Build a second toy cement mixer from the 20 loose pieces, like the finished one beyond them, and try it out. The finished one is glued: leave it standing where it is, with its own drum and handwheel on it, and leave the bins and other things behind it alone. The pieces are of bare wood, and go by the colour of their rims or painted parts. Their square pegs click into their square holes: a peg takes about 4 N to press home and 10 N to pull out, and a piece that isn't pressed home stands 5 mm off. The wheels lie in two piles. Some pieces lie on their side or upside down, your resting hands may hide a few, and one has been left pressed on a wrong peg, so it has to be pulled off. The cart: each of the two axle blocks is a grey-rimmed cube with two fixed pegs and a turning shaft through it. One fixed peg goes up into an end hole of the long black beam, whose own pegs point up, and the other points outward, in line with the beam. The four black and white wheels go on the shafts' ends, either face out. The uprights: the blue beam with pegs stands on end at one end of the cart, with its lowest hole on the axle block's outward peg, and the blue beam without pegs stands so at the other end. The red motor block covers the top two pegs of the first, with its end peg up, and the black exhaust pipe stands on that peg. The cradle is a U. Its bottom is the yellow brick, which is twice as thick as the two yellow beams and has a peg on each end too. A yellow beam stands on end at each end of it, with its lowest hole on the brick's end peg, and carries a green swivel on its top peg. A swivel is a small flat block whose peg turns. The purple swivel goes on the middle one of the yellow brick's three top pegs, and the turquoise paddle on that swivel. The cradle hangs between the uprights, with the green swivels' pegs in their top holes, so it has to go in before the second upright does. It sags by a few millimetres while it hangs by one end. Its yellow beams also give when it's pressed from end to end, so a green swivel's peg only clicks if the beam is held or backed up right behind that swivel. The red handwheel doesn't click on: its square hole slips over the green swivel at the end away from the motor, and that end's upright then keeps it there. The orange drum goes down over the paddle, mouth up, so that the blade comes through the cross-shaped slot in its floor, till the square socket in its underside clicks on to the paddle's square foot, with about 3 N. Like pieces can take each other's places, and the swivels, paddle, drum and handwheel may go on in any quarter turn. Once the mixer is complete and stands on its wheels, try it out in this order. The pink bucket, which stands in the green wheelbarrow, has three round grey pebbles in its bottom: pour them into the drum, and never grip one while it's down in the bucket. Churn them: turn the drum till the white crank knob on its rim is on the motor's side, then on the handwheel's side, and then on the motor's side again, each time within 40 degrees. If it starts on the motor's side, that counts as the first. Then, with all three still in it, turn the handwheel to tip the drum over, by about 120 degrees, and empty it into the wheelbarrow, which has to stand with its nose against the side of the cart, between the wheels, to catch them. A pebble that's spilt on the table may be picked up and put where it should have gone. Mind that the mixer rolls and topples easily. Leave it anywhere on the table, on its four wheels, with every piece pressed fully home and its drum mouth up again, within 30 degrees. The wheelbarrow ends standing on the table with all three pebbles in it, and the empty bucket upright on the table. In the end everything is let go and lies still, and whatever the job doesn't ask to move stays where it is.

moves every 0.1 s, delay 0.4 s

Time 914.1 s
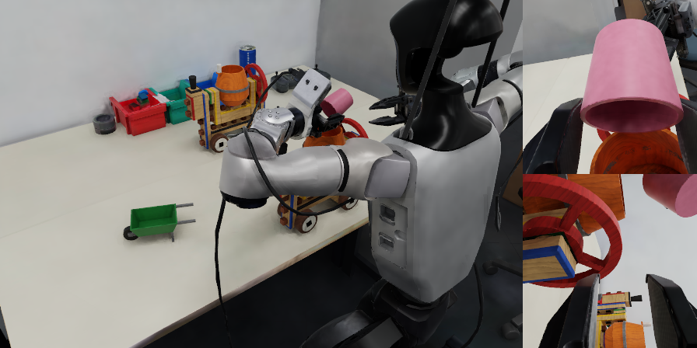C535 R556601453405503469493401511026e631575449 L533594439572516568565521427047e497577363

hold
hold
hold
hold
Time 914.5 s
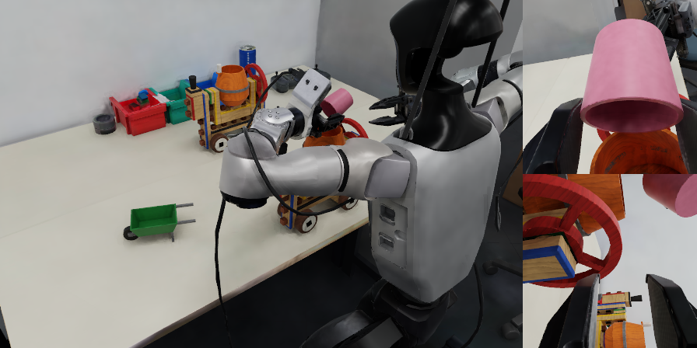C535 R556601453405503469493401511026e631575449 L533594439572516568565521427047e497577363

hold
hold
hold
hold
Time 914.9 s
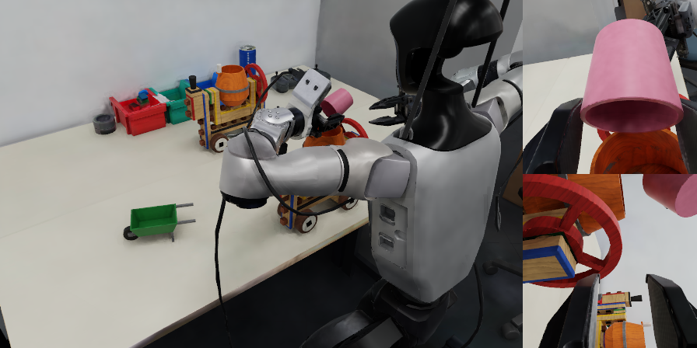C535 R556601453405503469493401511026e631575449 L533594439572516568565521427047e497576362

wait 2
L502496501496500506490
L504491502492500512490
L485489507488495518490
L465491510487489519490
L439493515489483518490
L428494515492481516490
L426503505492482520490
L429509493490483523490
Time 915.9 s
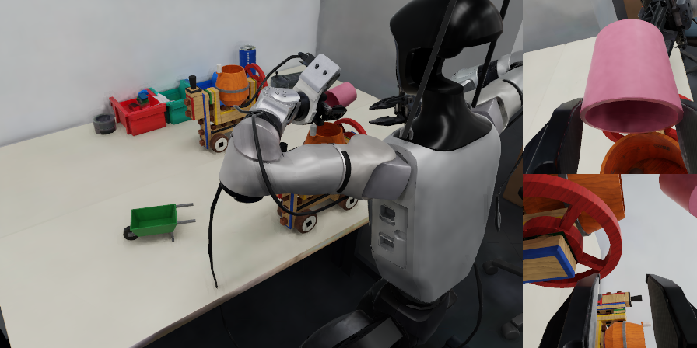C535 R556601453405503469493401511026e631575449 L530589441565535567562526426047e497574362

L446517480487488523490
L460521474486492521490
L469526468484496520490
L472529464482498521490
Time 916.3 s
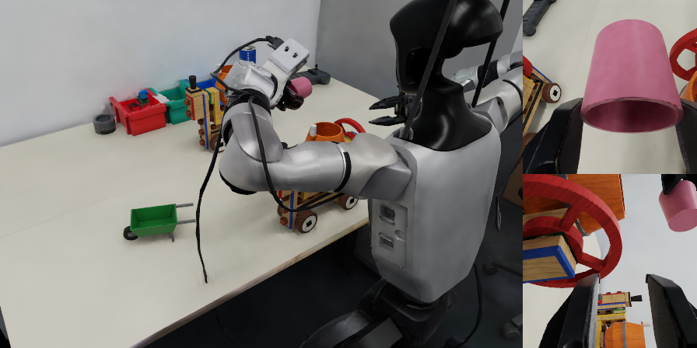C535 R556601453405503469493401511026e631575449 L511588443545551573569531435047e498573362

L463531460479499523490
L455534457476499525490
L446535457475501525490
L441534457474501525490
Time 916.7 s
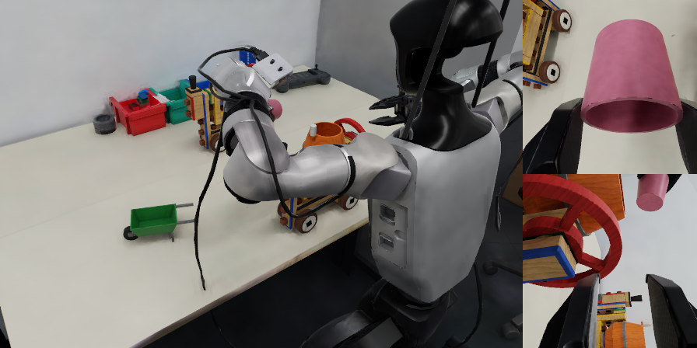C535 R556601453405503469493401511026e631575449 L497596432522574564565537434047e500574358

L442537456474503525490
L446539454473504525490
L455545452473507525490
L459547452473508525490
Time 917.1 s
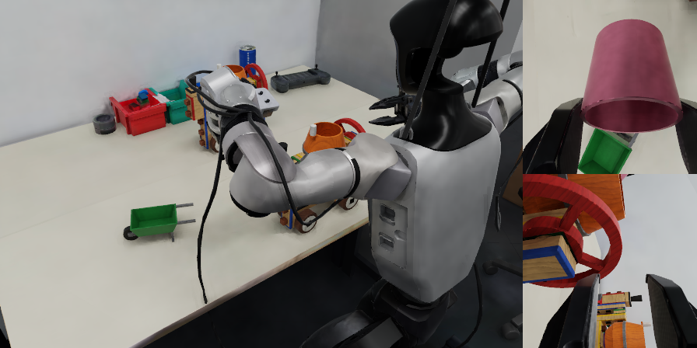C535 R556601453405503469493401511026e631575449 L482607418500591540555534424047e502575355

L466548452474509524490
L470547454474510523490
L474540461478509520490
L477532467482507518490
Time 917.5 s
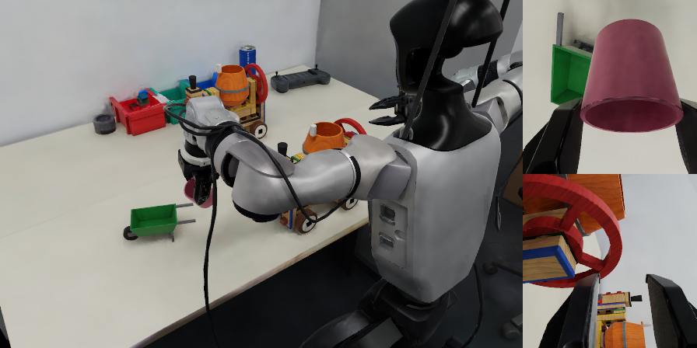C535 R556601453405503469493401511026e631575449 L467622402475596511542521412047e502576354

L485517482490505511490
L492507492495502506490
L496501499498501503490
L497500499
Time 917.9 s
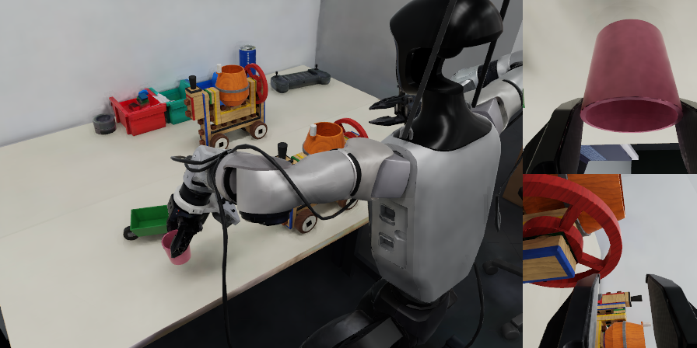C535 R556601453405503469493401511026e631575449 L459637389455588490530504405047e502576354

L498500499
hold
L498501499
L498501499
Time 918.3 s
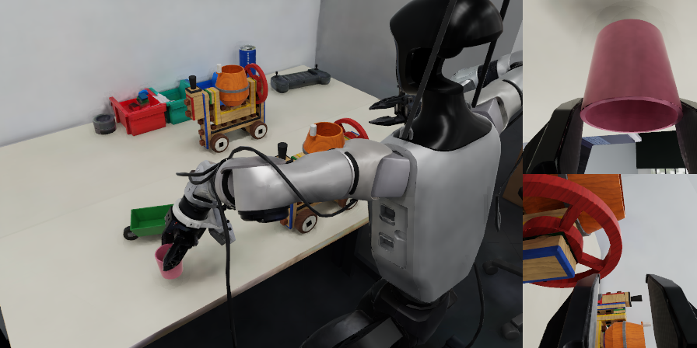C535 R556601453405503469493401511026e631575449 L458638388450586487528502404047e501577355

L498501499
L498500498
L498500498
L498500499
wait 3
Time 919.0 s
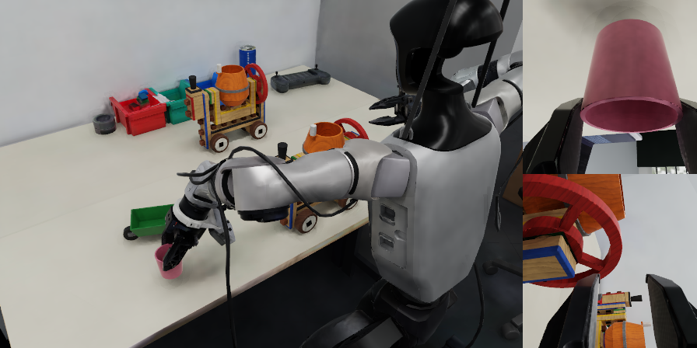C535 R556601453405503469493401511026e631575449 L458639388450586487528502404047e501577355

L499500498
hold
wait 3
L499507500
L499514500501500499490
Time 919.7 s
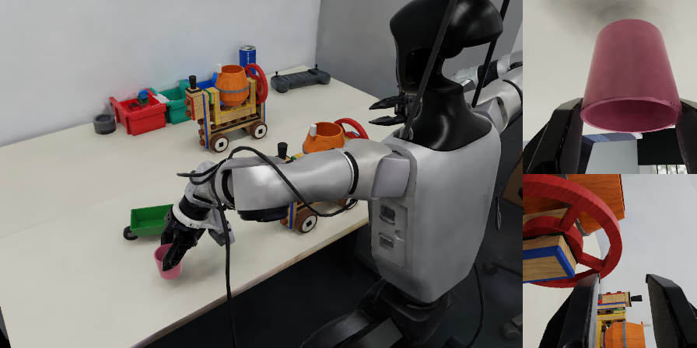C535 R556601453405503469493401511026e631575449 L457639387449585487527501404047e500577356

L499516500
L499514499
L499512500
L499510500
L499506500
L500502500
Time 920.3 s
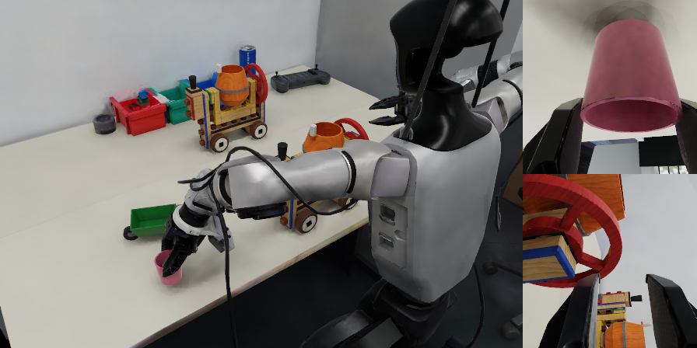C535 R556601453405503469493401511026e631575449 L457643387450585487527501404047e499577357

hold
hold
L500501500500500500516
L500501500500500500516
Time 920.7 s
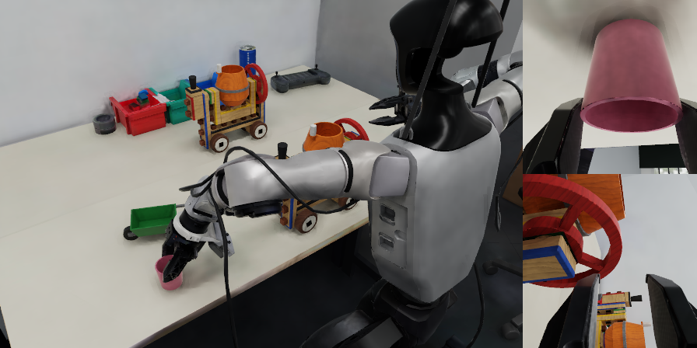C535 R556601453405503469493401511026e631575449 L457645387450585487527502404047e498578359

L500501500500500500514
hold
hold
hold
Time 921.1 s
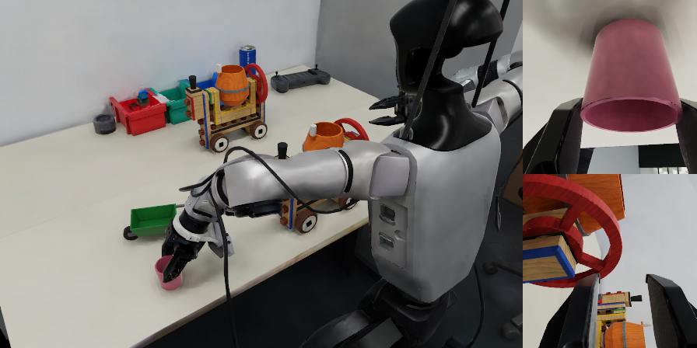C535 R556601453405503469493401511026e631575449 L457645387449585487527502404054e498578359

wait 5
L505490501
L509481502
L511466506
L510456511
L503446516500502502500
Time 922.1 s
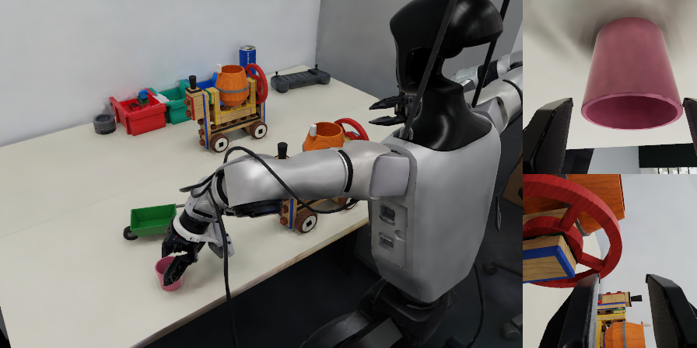C535 R556601453405503469493401511026e631575449 L457645387450585487527501404061e499578358

L498441521499502503500
L491448534498502505500
L486456543498501507500
L482478554498501508500
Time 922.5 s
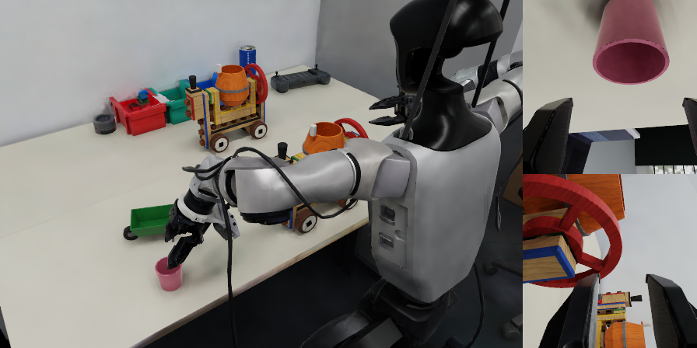C535 R556601453405503469493401511026e631575449 L460634389449585487528502404061e501576355

L478493555499498510500
L480517547500498509512
L481532535500497508512e488520542
L484534522501497506513e493523529
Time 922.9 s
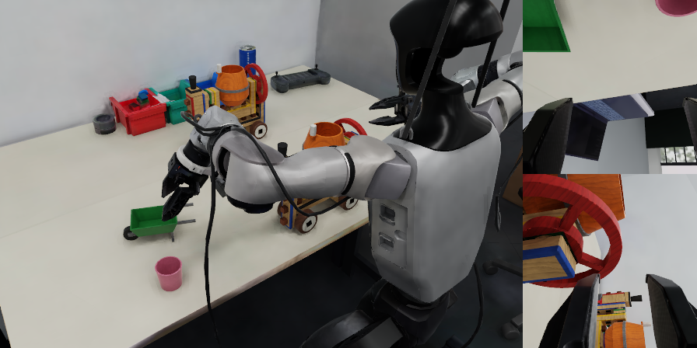C535 R556601453405503469493401511026e631575449 L457618402444582486524500403061e498576361

L487527521503499506507
L489507513504499506500
L493499507503500504500
L495493503502500503500
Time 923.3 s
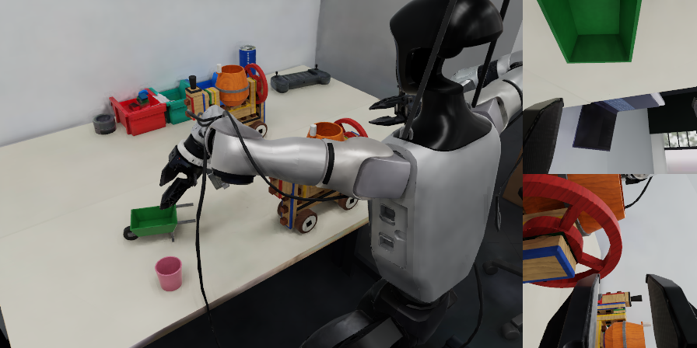C535 R556601453405503469493401511026e631575449 L453631418439577482524496403075e492580378

L497494503
L497494502
L497495502
L497495502
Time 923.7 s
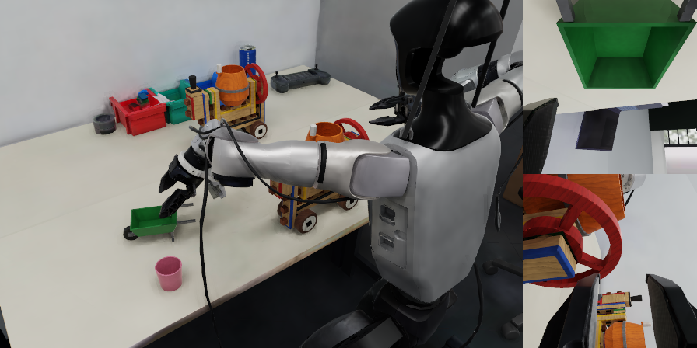C535 R556601453405503469493401511026e631575449 L451634421437576483525500403078e491584383

L497494502
L498495502
L498495502
L498495502
L498495502
L498495502
L498495502
L498495502
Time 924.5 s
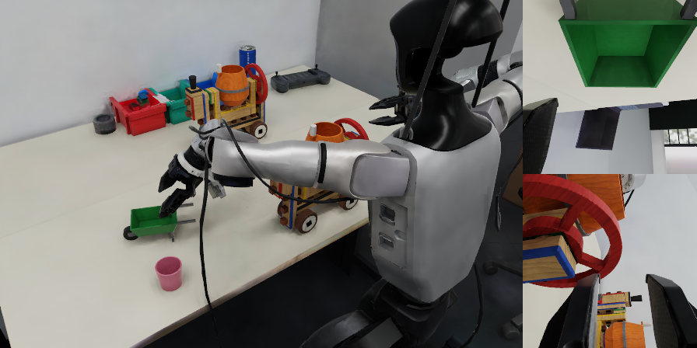C535 R556601453405503469493401511026e631575449 L451634421436575484525500403078e491584383

L498495502
L498495502
L498495502
L498495502
L499496502
L499497501
L499498501
L500498501
L500498501
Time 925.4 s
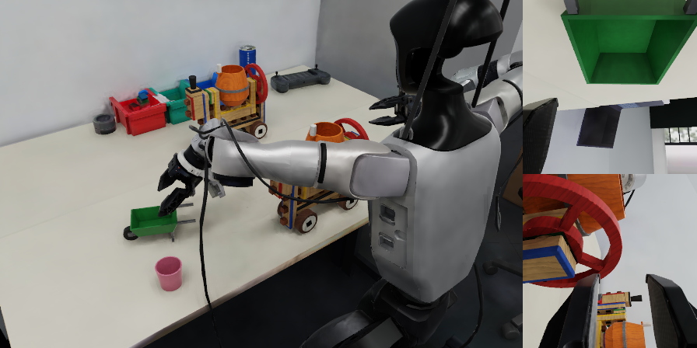C535 R556601453405503469493401511026e631575449 L450633421436575484525501403078e491584383

L499498501
L494507499
L488517498
L486523497
L486522497
L487518497
L488517497
L493510498
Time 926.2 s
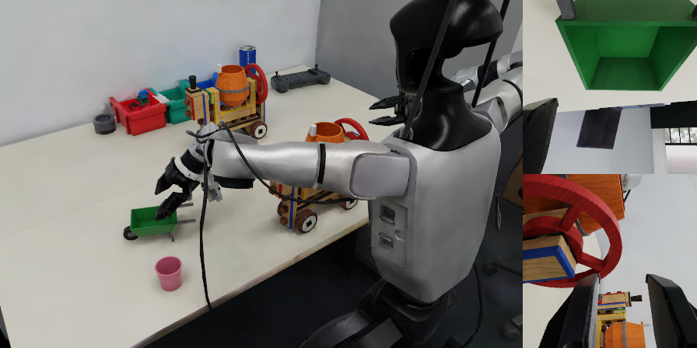C535 R556601453405503469493401511026e631575449 L448637421435575484525501403078e491585384

L496505498
L499501498
hold
L501502499
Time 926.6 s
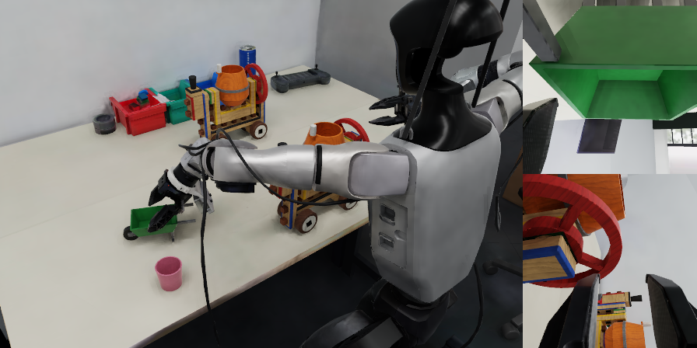C535 R556601453405503469493401511026e631575449 L444643420435574485524501403078e491589386

L500502499
hold
L501502499
L501502499
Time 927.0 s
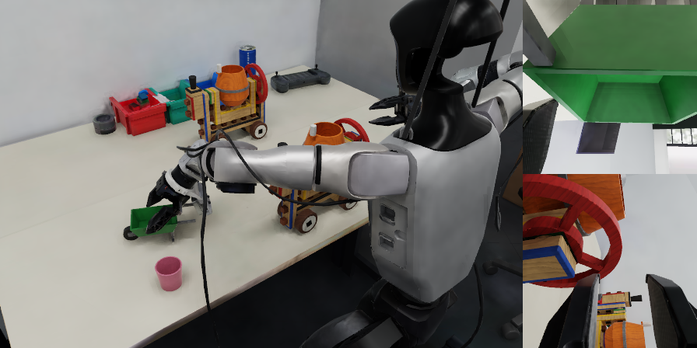C535 R556601453405503469493401511026e631575449 L443643420435574485524502403078e491589386

L501502499
L501502499
L501502499
L501501499
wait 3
L500501500499499500460
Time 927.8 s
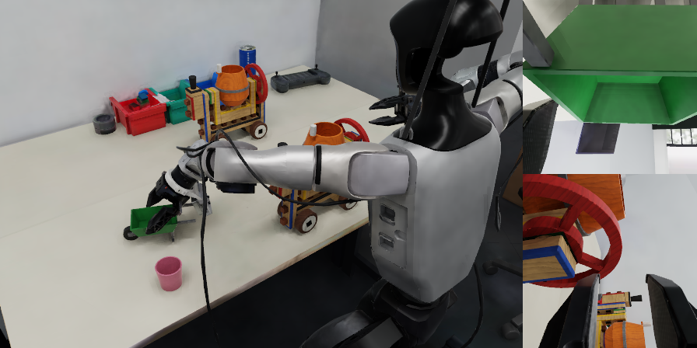C535 R556601453405503469493401511026e631575449 L443643420435574485525502403078e491589386

L500500500499499500460
L500500500500499500460
L500500499500500500460
L500500500500500500460
L500500500500500500460
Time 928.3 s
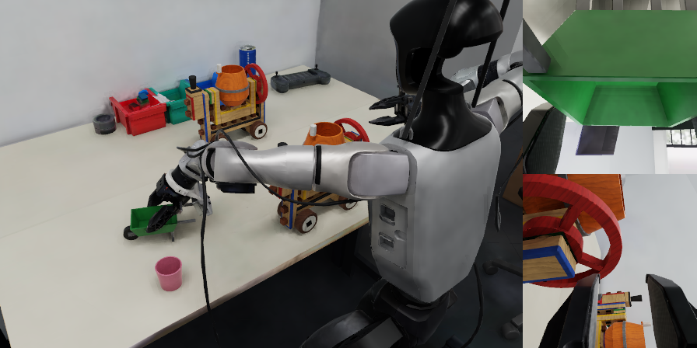C535 R556601453405503469493401511026e631575449 L443644420435574484525501403065e491590386

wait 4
L500491500500502500490
L499482500500504500490
L499484503500514500490
L497490505500522501490
L498496508499531501490
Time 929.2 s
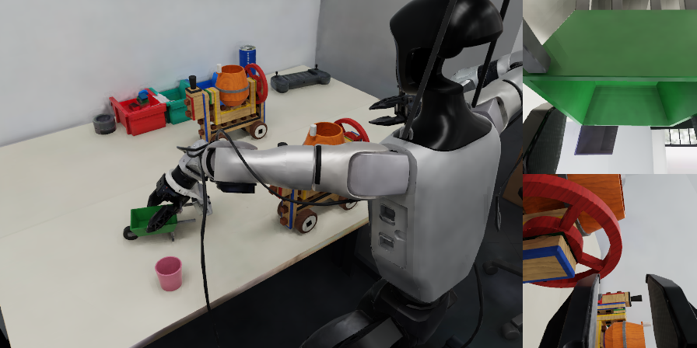C535 R556601453405503469493401511026e631575449 L444643420435575484525501403065e491589385

L498496511499536501490
L498497511499538501490
L499498510499538501490
L498499508499537501490
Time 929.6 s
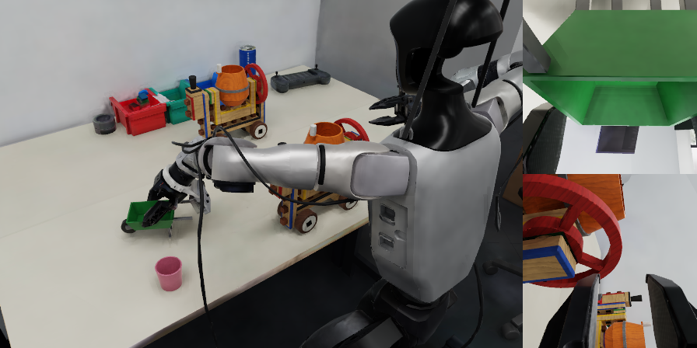C535 R556601453405503469493401511026e631575449 L443639420434575498504501400066e491585381

L497499507499537501490
L496501506499536501490
L496501504499536501490
L495501504499533502490
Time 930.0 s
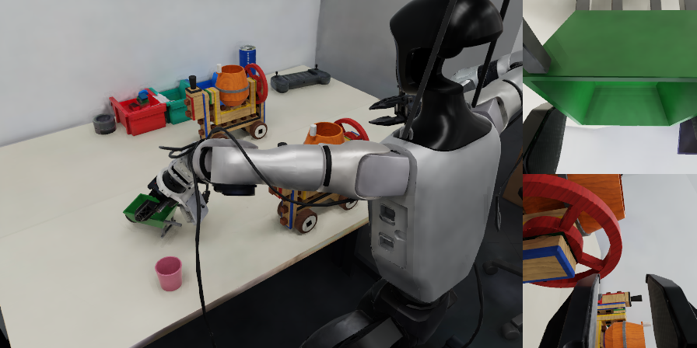C535 R556601453405503469493401511026e631575449 L443639423438575524465501406066e492583376

L496502503498532502490
L496505501498523502490
L495506499499516502490
L496509498500508501490
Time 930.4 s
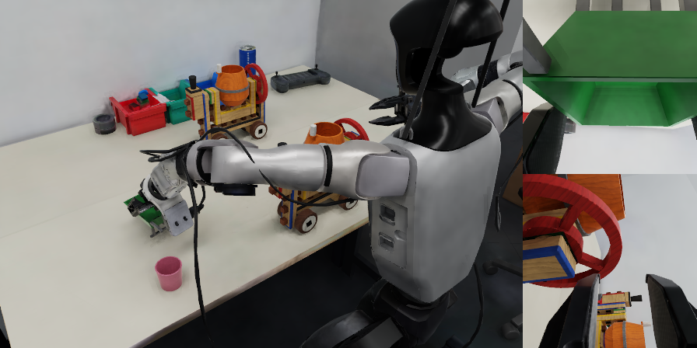C535 R556601453405503469493401511026e631575449 L442640425457575551425502434066e491584376

L495509498500503502490
L495504499
L496501499
L498501498
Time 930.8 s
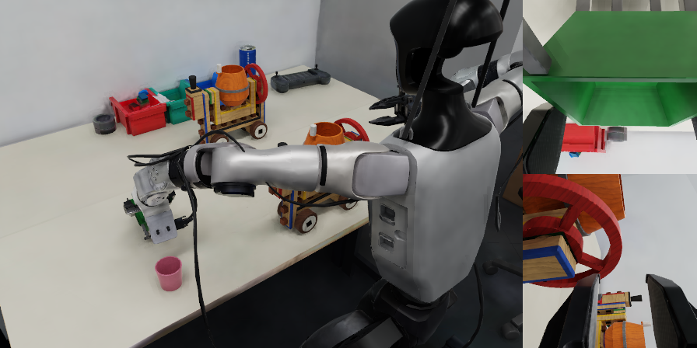C535 R556601453405503469493401511026e631575449 L442642426470575558413502452066e491587380

L498501497
L498501497
L498501497
L498501497
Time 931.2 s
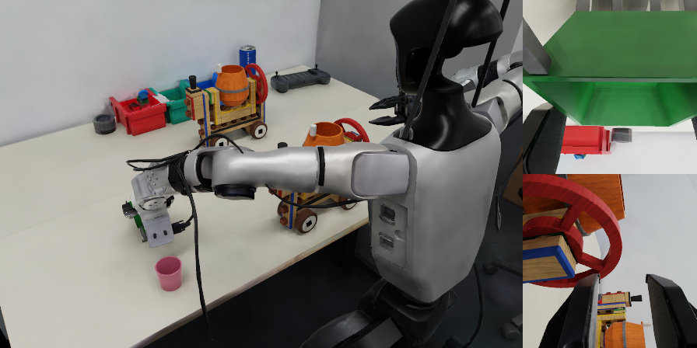C535 R556601453405503469493401511026e631575449 L441644426470575559411501453066e491589381

L498501497
L498501497
L498501497
L498501497
L498501497
L498501497
L499501498
L499501498
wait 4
L501501500500500500515
L501501500500500500515
L501501500500500500513
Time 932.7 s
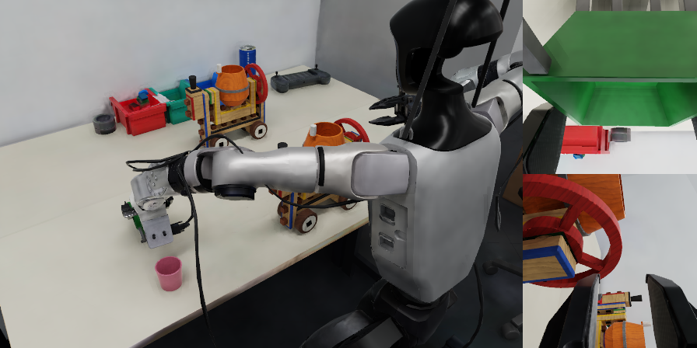C535 R556601453405503469493401511026e631575449 L441644426469575559412500453066e491589381

hold
hold
L499498501
L499498501
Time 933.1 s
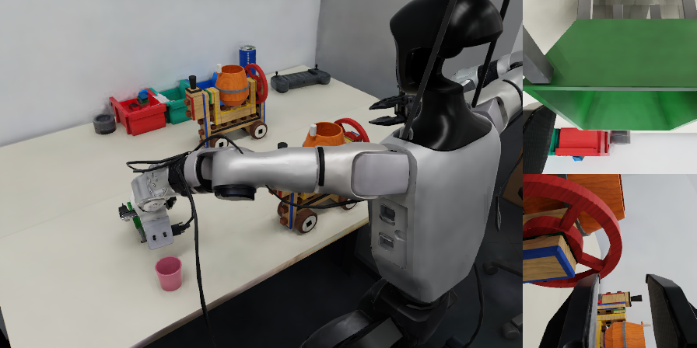C535 R556601453405503469493401511026e631575449 L441644426469575558412500453078e491589381

L499498500
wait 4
L503489495
L506479488
L517467496506503496500
L529465510511507492500
L539460530520511488500
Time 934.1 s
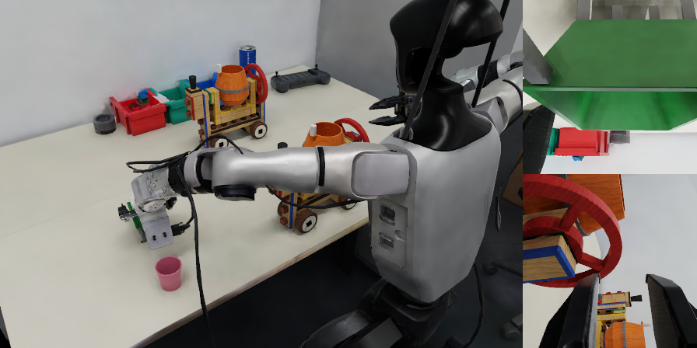C535 R556601453405503469493401511026e631575449 L441643425469574559412500453079e491587379

L544456543526513485500
L547453551530513484500
L545449552531513484500
L545447551532513484500
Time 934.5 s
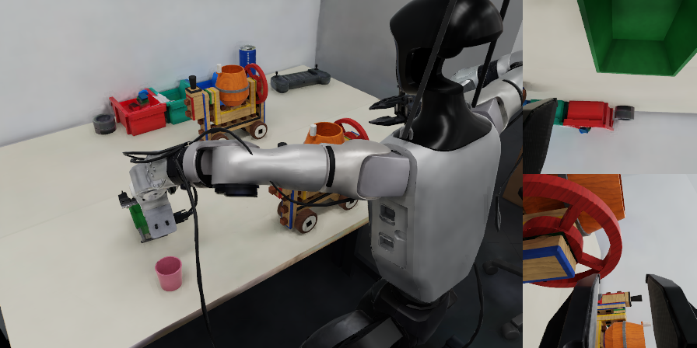C535 R556601453405503469493401511026e631575449 L445631424473569567411508455079e492581373

L545445551532513484500
L546445552533513484500
L546445550532513484500
L544443548533512484500
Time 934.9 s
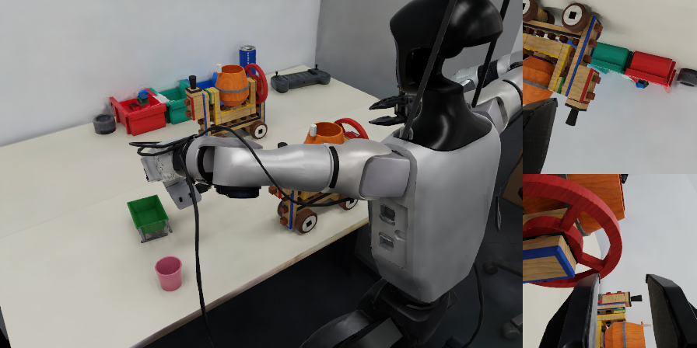C535 R556601453405503469493401511026e631575449 L459618439494547588410536475079e493580371

L542441544534512483500
L534440534535510481500e497520525
L526439524536509479500e499521524
L513436509536507477500
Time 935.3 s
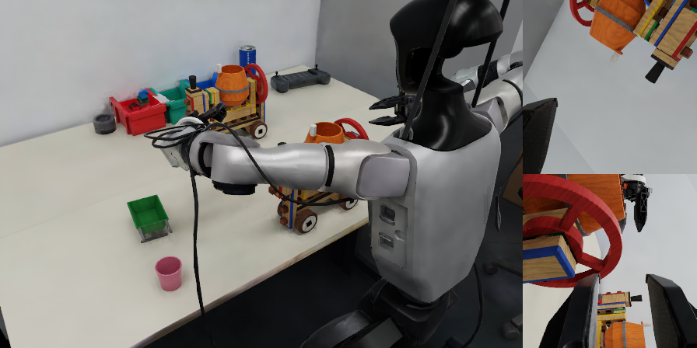C535 R556601453405503469493401511026e631575449 L473602455514513598417556504079e492582375

L506436498536506476500
L495443485534504474500
L491446479533504473500
L489446475533505472500
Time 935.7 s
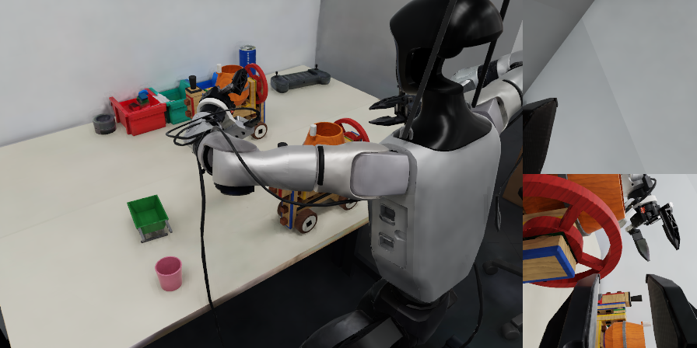C535 R556601453405503469493401511026e631575449 L485585467523466591437566541079e491588384

L490447474533506472500
L489450473533505472500
L488452472532505472500
L485460471531504471500
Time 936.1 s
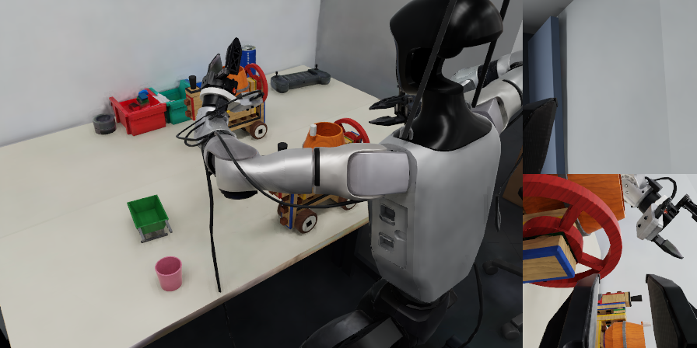C535 R556601453405503469493401511026e631575449 L482571463512435575455564563079e491592387

L482467470531504471500e505514514
L478483469529503470500e506518513
L475492467529502469500
L470507466527501468500
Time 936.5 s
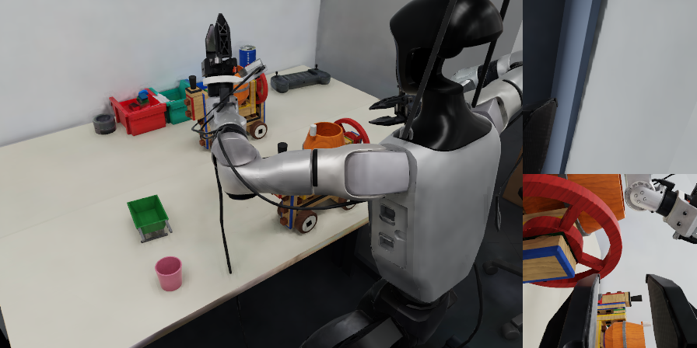C535 R556601453405503469493401511026e631575449 L478557456489412547477548585079e492595390

L468519467525501466500
L465528467523501466500
L465531468523501466500
L465533469523501466500e512524507
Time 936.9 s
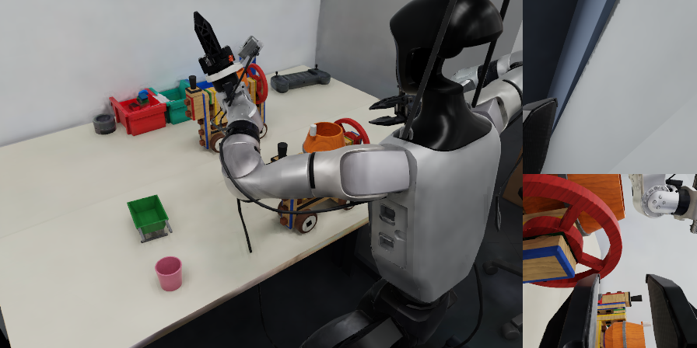C535 R556601453405503469493401511026e631575449 L470554447456412518491525596079e494600393

L466535469524500466500e514523509
L470537469523500466500
L473539469522499467500
L482548474521500466500
